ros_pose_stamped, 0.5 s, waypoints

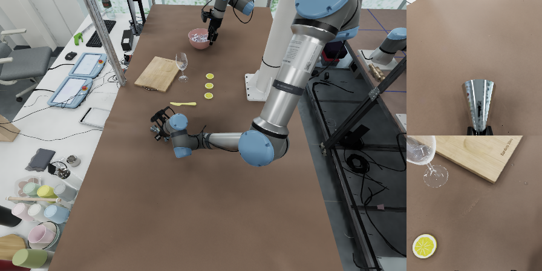R 382 -244 191, 25 6 -97, 24 -97 0, 60. L 641 439 38, 46 -34 -82, -59 -80 0, 18. Camera 373 1104 1015, 2 -56 -83, -100 -4 0
right_pose: {position: {x: 0.3823, y: -0.2438, z: 0.1906}, orientation: {x: -0.984, y: -0.122, z: -0.129, w: 0.017}}
right_gripper: {position: 0.0599}
left_pose: {position: {x: 0.6412, y: 0.4389, z: 0.0380}, orientation: {x: 0.907, y: -0.298, z: 0.282, w: 0.094}}
left_gripper: {position: 0.0183}

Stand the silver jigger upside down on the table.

right_pose: {position: {x: 0.3822, y: -0.2438, z: 0.1905}, orientation: {x: -0.984, y: -0.121, z: -0.130, w: 0.016}}
right_gripper: {position: 0.0602}
left_pose: {position: {x: 0.6396, y: 0.4403, z: 0.0692}, orientation: {x: 0.918, y: -0.385, z: 0.086, w: 0.037}}
left_gripper: {position: 0.0001}
